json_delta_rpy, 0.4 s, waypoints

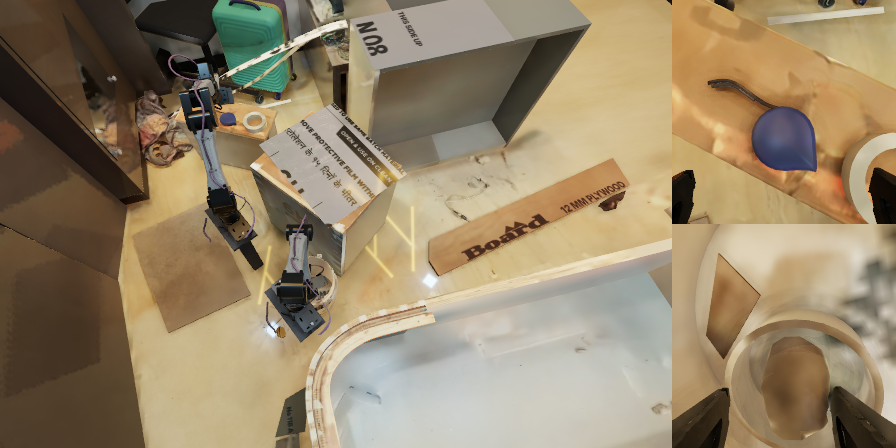R 108 -74 -16, 17 17 -97, -15 -97 -19, 51. L 269 745 423, 25 49 -83, 89 -45 0, 89. Camera -63 -488 1559, 28 34 -90, 77 -63 0

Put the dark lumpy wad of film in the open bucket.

{"right": {"position": {"x": 47.5, "y": -5.6, "z": 148.7}, "rotation": {"roll": -13.4, "pitch": -10.7, "yaw": -9.8}}, "left": {"position": {"x": -0.1, "y": -0.1, "z": 0.3}, "grip": 1.00}}
